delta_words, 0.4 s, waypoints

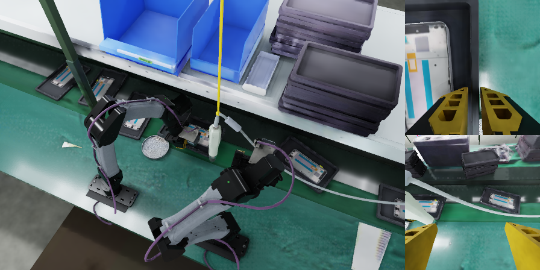R 179 853 477, 30 55 78, 93 2 -37, 93. L -71 1092 686, 33 93 -14, -45 2 -89, 13. Camera 1152, 0 83 56, 100 0 0

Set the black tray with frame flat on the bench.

R right 0 L left 84 up 2 near 86 tipnear 2 cw 30 tipleft 1 close 13
